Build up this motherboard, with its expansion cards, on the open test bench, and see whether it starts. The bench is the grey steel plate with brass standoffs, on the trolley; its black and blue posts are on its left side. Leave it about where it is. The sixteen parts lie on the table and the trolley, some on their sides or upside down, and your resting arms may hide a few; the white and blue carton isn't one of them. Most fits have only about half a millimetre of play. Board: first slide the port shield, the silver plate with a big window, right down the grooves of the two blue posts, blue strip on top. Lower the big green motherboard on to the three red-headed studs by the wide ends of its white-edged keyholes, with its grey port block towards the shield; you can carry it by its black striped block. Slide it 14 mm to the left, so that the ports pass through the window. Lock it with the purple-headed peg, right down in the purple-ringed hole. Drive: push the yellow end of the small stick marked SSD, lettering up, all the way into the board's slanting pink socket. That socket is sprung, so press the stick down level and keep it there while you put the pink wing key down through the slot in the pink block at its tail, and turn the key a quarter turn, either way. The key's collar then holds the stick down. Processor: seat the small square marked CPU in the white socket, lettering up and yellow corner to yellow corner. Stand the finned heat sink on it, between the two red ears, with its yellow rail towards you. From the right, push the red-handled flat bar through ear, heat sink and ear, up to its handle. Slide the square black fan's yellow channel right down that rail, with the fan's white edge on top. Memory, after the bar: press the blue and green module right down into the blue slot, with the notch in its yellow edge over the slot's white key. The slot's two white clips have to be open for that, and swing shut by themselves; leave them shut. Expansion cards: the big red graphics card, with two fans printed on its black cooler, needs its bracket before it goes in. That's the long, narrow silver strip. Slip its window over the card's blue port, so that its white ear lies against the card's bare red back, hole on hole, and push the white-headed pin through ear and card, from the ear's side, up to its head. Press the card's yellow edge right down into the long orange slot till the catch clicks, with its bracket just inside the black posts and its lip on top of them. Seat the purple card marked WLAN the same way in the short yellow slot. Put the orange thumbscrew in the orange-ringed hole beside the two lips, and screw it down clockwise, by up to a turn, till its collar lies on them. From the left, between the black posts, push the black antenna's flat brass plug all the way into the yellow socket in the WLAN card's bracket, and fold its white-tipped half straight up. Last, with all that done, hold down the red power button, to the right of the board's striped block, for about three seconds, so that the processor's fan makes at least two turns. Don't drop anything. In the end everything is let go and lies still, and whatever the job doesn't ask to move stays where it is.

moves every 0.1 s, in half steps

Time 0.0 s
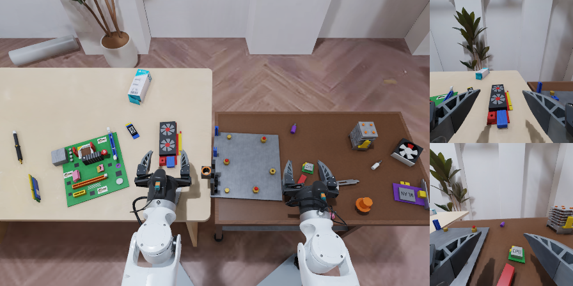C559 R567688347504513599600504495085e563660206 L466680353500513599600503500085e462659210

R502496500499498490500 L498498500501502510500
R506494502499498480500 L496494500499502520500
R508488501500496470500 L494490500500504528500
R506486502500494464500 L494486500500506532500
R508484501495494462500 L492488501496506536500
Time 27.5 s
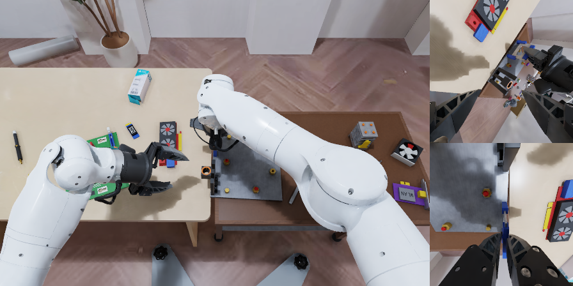C559 R502687372502596527400500507008e551609294 L476671333573565523547429553083e411638242

R500510500
R500512500
R500512500
R500512500
R500514500
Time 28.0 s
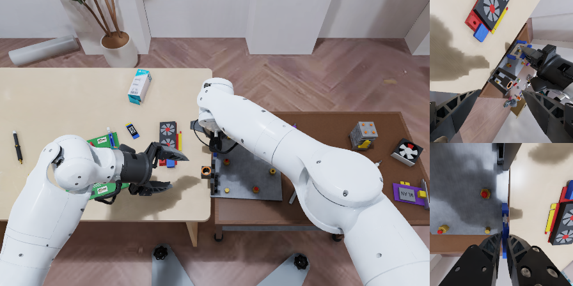C559 R502689372502596527400500507008e550610294 L476671333573565523547429553083e411638242

R500514500
R500506500
hold
hold
hold
R500500500500500500514 L488502505504506506460
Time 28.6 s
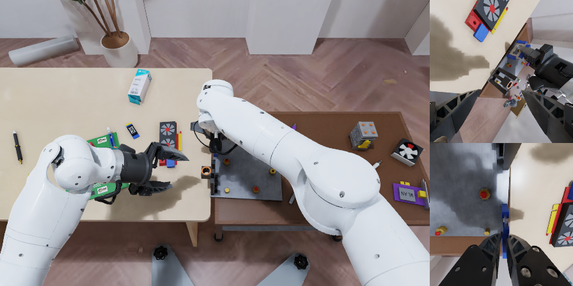C559 R502691372502596527400500507009e550610294 L476672333572565522548429552077e411637243

R500500500500500500509 L475506510511512511460
R500482494500500500506 L459506517515516517464
R499462490 L451508519515520521483
R497448492 L443508522518522523494
R498440494504500504500 L439506524517524521500e480466523
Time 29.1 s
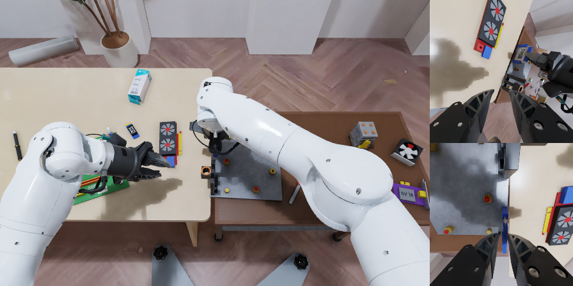C559 R502685369502596526400501507017e556609295 L465674336565574519568433531034e409632247

R515440485511498511500 L443504522515522519500e460430525
R532440476517496517500 L445504520513518519500
R538452475515496515500 L455506513509516515500
R542462471513498513500 L451508511507516516500e468390532
R550468469513498513500 L451506513509518517500
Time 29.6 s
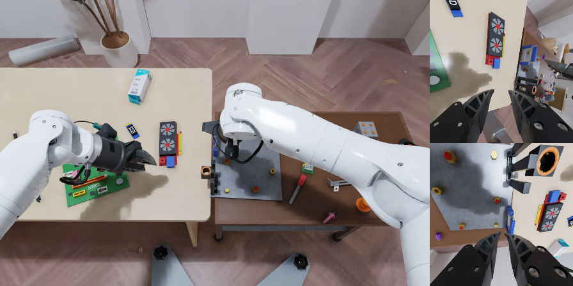C559 R510674363491592537401488505017e582608293 L454676340557580517580441511034e399610254

R556474466511498513500 L447502518509516517500
R558482462509498511500 L447498520509518515500
R559484460511498511500 L447496522511518515500
R558488462511498511500 L447496524511518515500
R557492460509498513500 L451498521509518513500
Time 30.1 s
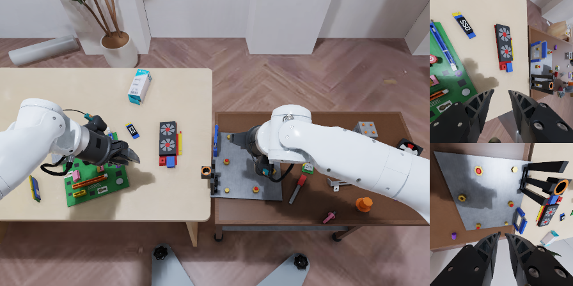C559 R524670354480587545403477501017e605609282 L442677343549586514587452491034e399596261

R559492460509498513500 L453500519509518515500
R562494462511500511500 L453500519509516515500
R559498460511500513500 L457500519507518512500
R561502456511498515500 L455502517507520512500
R561504458511500515500 L457502519507518512500
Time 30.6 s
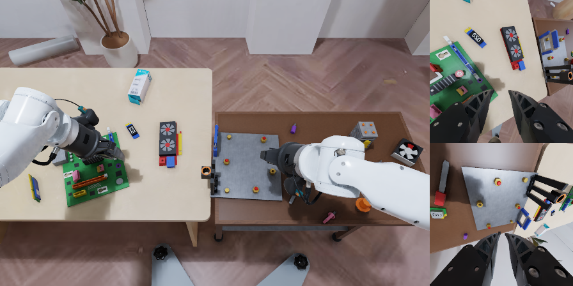C559 R538669344468578554407465496017e623608263 L431678347541591512589464472034e401594266

R559508456511500515500 L457502517507520514500e512480523
R559510454513498515500 L453502517507522516500e514476527
R555512458509500513500 L455500517505518514500
R552514462507500512500 L453502517505522514500
R550512465509498511500 L447506520507528518500
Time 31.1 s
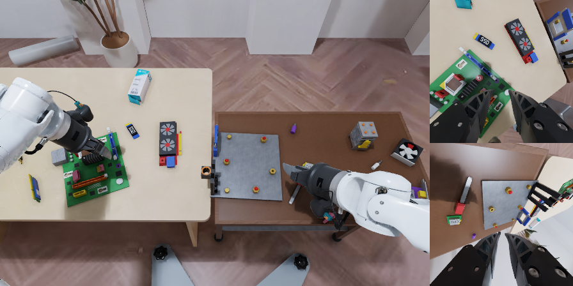C559 R551671335457567561412453489017e632604244 L420680351531595509584477451034e405590272

R535510478504500506500 L445508520507530518500
R515506491 L447508518505530518500
L451510515503530520500
L455510515503532518500
L461512513501532518500
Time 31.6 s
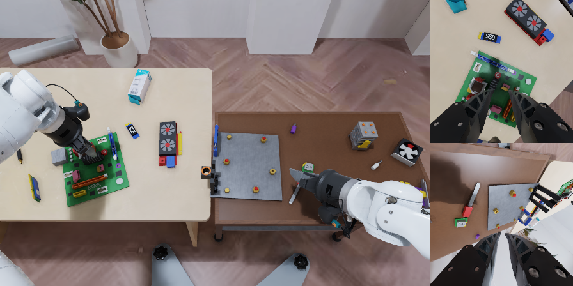C559 R554672333456566561413452489017e634602239 L409682355518598506568492427034e410590279

L461516511499530518500
L468520508499532516500
L470520506499532516500
L482512501499518510500
L490512501499518510500
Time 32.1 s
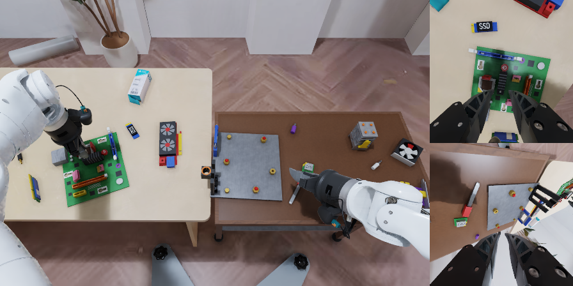C559 R554672333456566561413452489017e634602239 L403686357506600503548499412034e415592285

L488516501497524512500
L494514500497518508500
L494512498498508504500
L494514498500504502500
L496516498498504502500
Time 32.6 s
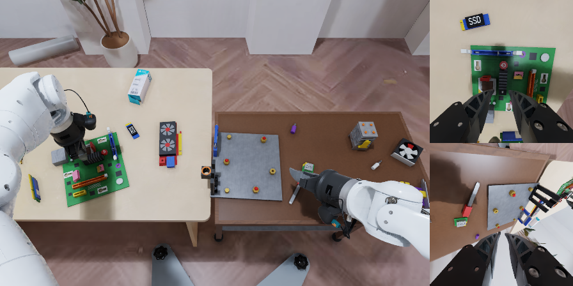C559 R554672333456566561413452489017e634602239 L402690357501600501537500407034e418593286

L496514498498506504500
L496512498
L498506498
hold
hold
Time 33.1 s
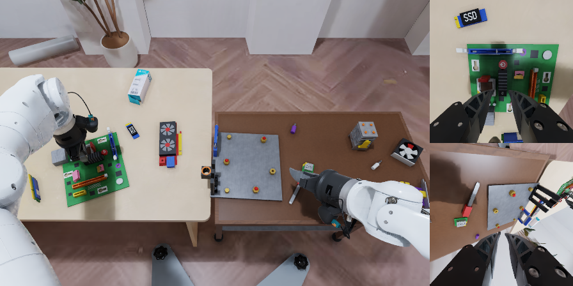C559 R554672333456566561413452489017e634602239 L402692357500600500535500406034e419595287

hold
L498512500
L500522500
L500524498
L500520500
L500516500
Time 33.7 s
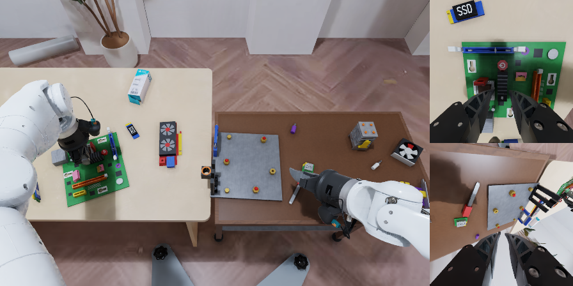C559 R554672333456566561413452489017e634602239 L402696357499600500535500406034e420597288

L500514500
L500510502
L500510502
L498512500
L498510500
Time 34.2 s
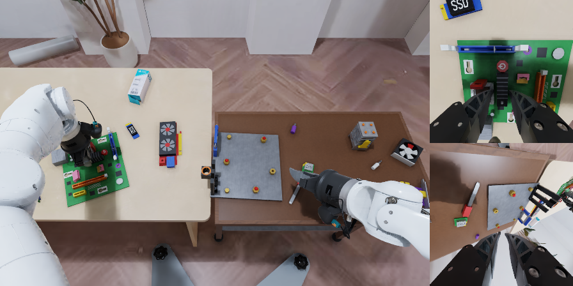C559 R554672333456566561413452489017e634602239 L402699357499600500535500406034e421600289

L500504500500500500465
L500500502500500500465
L500498502500500500480
L500500500500500500483
L500500500500500500483
L500500500500500500483
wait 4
R518500501 L500478500
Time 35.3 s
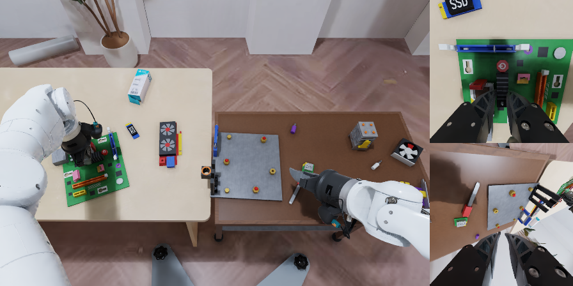C559 R554672332456565561413452489017e634602238 L402699357499600500535500406018e421599289

R534500500 L500456500
R550502501 L516438505502504498490
R552500501 L534436506502510498490
R544500503 L538448505502510500490
R534500504 L546456505502508500490
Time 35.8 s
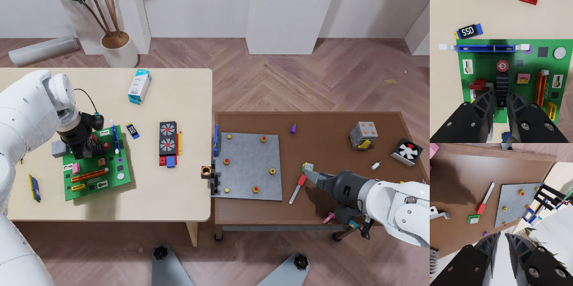C559 R564672332456566561413452489017e635599233 L408687357499600500530500405018e417590286

R530498504 L556458502500508500490
R532498504 L564458504502508500490
R522498505 L542470505
R510498503 L542474503502504498490
R502496504 L554472502500504500490
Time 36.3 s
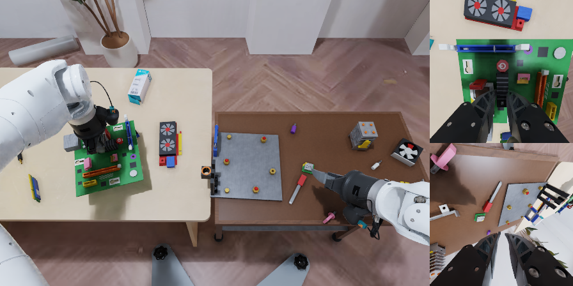C559 R569673332456566561413452489016e635597231 L420680357499600500526500404018e416584285

R502496504 L570466503500508500490
R502496504 L549474507502506500490e500498500
R502496504 L546476505502504500490e500500500
L560480502500504498490
L576476501500508498490
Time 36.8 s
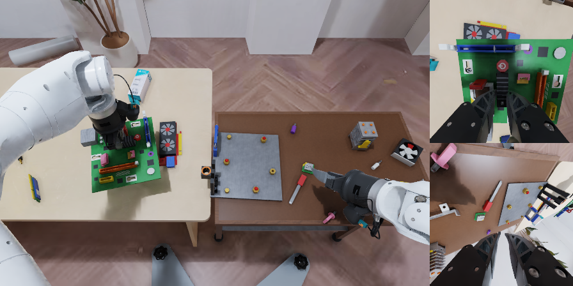C559 R569672332456566561413452489016e635597231 L435674357499600500522500402018e418582286

L550478505
L548480505
L560480504500504500490
L578476505502508498490
L550482503
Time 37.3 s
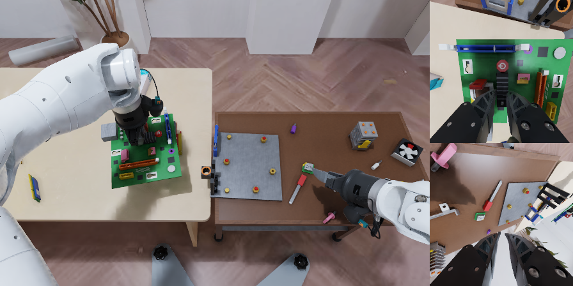C559 R569672332456566561413452489016e635597231 L449670357500600500518500402018e422580289

L548484503
L560484504500504500490
L578482505500508500490
L550486503
L550488503e517506511
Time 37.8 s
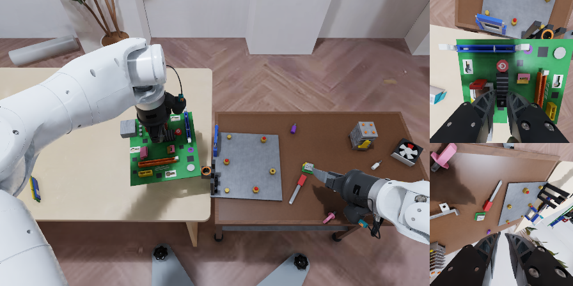C559 R569672332456566561413452489016e635597231 L463667357499600500516500401018e428578292

L560488504502504500490e523506514
L580490503502506498490
L550494501
L550496501500504498490
L560496502500504500490
